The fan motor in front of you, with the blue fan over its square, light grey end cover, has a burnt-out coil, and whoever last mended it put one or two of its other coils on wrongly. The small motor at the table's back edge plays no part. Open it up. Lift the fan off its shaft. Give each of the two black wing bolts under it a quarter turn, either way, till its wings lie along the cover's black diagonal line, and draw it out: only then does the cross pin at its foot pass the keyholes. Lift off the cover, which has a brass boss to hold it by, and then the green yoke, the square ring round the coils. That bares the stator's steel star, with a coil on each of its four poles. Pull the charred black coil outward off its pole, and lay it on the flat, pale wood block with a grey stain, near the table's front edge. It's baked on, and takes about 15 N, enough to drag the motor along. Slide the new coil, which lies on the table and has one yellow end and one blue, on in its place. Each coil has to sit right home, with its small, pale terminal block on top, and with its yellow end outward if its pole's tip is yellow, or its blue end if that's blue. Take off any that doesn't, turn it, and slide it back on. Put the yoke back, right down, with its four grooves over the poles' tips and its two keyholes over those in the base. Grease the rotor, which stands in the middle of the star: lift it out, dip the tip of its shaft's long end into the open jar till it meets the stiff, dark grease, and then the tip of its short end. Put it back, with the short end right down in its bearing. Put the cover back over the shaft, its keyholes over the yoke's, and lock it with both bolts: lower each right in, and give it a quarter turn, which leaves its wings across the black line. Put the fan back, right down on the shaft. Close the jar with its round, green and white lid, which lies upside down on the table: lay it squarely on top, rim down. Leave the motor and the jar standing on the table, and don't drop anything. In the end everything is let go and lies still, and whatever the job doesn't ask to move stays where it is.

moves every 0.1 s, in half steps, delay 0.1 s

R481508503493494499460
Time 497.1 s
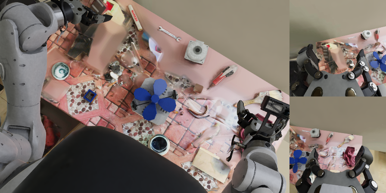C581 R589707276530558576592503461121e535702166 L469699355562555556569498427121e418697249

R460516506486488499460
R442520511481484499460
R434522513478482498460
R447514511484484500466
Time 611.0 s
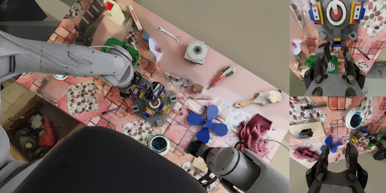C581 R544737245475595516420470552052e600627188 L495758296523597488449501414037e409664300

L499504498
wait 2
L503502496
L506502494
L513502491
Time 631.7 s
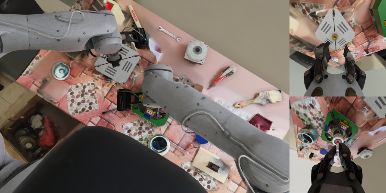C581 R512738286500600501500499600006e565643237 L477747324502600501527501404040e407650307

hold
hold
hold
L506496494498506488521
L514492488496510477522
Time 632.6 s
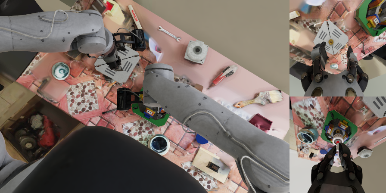C581 R512738286496600503500497600006e568643235 L482743319529596495514491401061e396647303

R511494496516502525495 L513488477493514467500
R512494493516502530495 L514488479493514467500
R512494493517502532495 L514490479493514467500
R514494492517504532495 L512490480496514468500
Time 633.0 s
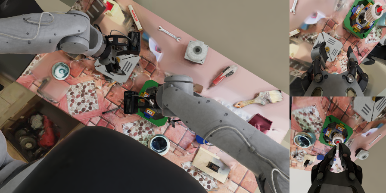C581 R513737286476596516502484599006e579645225 L487739314552584486499484401061e390646300

R512494493517504532495 L508492482496514468500
R512494493517502532495e545532425 L510492481493514467500
R512494493517502532495e538532424 L509492484493514470500
R511494492518504533495 L511492483494514469500
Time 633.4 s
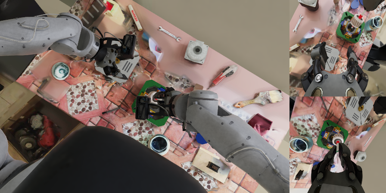C581 R515735286455585528507472596006e588650212 L490736310569568476483483403061e388648298

R511494492518504533495 L514492481493514467500e503530489
R512496493517502532495 L513494477493514467500e509534491
R513496495516502530495 L514492481493512467500
R515496494516504530495 L513492477492514468500
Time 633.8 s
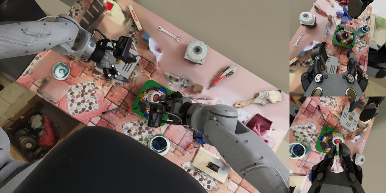C581 R516732285437567539516461591006e593654200 L493732306581547465469485406061e390653297

R513496495517502532495 L514492479493516467500
R513496495517502532495 L514494481494514469500
R513498495517502532495 L514492481494514469500
R512498493517502532495 L514490479493516467500
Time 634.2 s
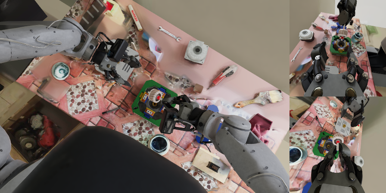C581 R518730285424544548527454585006e593659194 L497729302586524454455492411061e396660297

R511498494516502530495 L517494477493514470500
R511496496518502529495e483540486 L519496476494512472500
R508496498517502527495e481540490 L527500474497510481500
R504498498513502523495 L532506476498504492500
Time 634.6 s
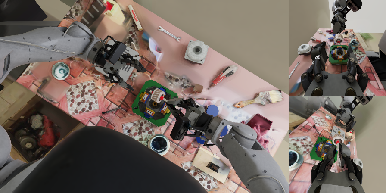C581 R521728284418520553538450578006e591664191 L501726297584504446446498416061e405667297

R500500496510500518495 L530502476497502495500
R499498498507500512495 L520502482
R498498501506500511495 L516504487
R496494502506500511495 L514502488e512498505
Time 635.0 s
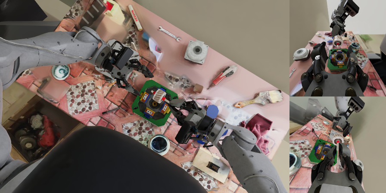C581 R522728283416509554543450575006e588669191 L506727294584502445445499416061e409669297

R496496500505500509495 L516500487e513498507
R497496499505500509495 L513502486
R498496501504500507495 L512502489
R498496501506500506495 L512502489
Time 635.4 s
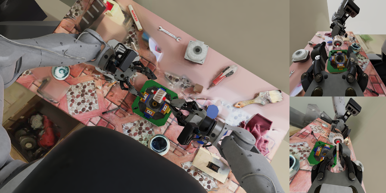C581 R522728283416503555546450574006e587671192 L509727292584502445445499416061e410669297

R496494500506498506495 L512502489
R496498500 L507500492
R496498500 L503500496
R496498500
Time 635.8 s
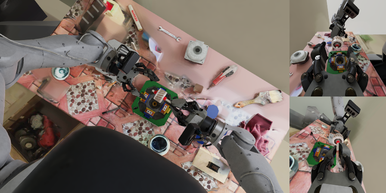C581 R523728283416500555547450573006e586672193 L510727291583502445445499417061e411669297

R496496500
R496496500
R496496500
R496496500
R496496500
R496498500
R496498500
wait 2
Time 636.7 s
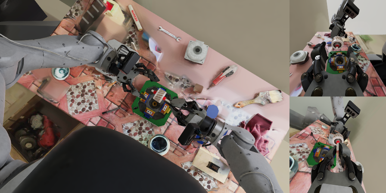C581 R522727283416500554547450573006e586672193 L510727290583502445445499417061e411670297

hold
L510502492
L520504487501500497500
L521502484
L513502491
L511500494
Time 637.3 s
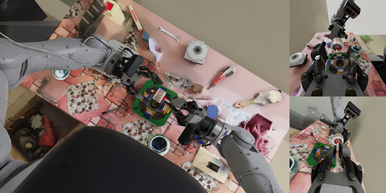C581 R522727283416500554547450573006e586672193 L513727288583501445445500417061e413671296

L512498493
L511498492
L512498489
L514498488
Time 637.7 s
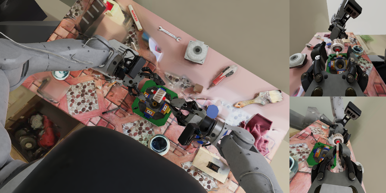C581 R522727283416500554547450573006e586672193 L516728287584502445445500416061e413671296

L510498492
L504498495500500500460
L502498499500500500460
L502498499500500500460
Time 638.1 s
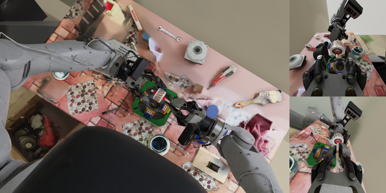C581 R522727283416500554547450573006e586672193 L517728286584502445445499416045e414672296

L502498499500500500460
L502498499500500500460
L502498499499500498460
hold
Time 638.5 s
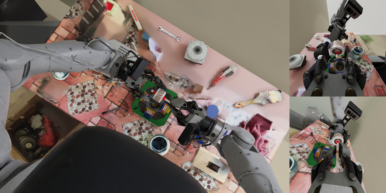C581 R522727283416500554547450573006e586672193 L517728286584501445445499416045e414672296

hold
hold
hold
R500500500500500500519
R500500500500500500519
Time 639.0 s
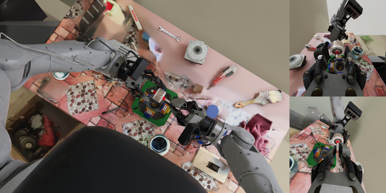C581 R522727283416500554547450573009e586672193 L517728286584501445445499416045e414672296

R502500499500500500514
hold
hold
hold
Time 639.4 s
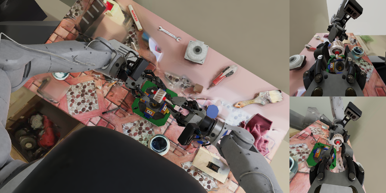C581 R522727283416499554547450573023e586672192 L517728286584501445445499416045e414672296

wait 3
R517502489
R531502478
R552498469 L487500505503502505490
R561492462 L473502508507502508490
R553492468 L474500510506500506490
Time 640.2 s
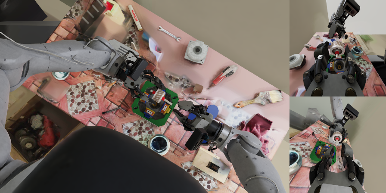C581 R530725278416499554547450572023e588669188 L514728287583504445445500417045e412670297

R549484469 L489504492509502513490
R551474465 L501506477516502521490
R550476470 L504496475514502517490
R552476469 L504496475513502516490
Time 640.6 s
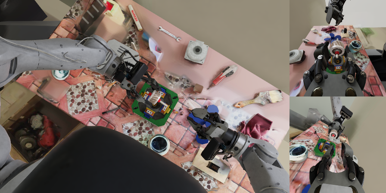C581 R540721272416499554547450572023e592664182 L513730283581520445444500417045e406666298

R553472464 L504502475517504518490
R549476469e510482460 L504498475516504516490
R538482477e505488468 L505498472518502520490
R532482480 L504504466521502525490
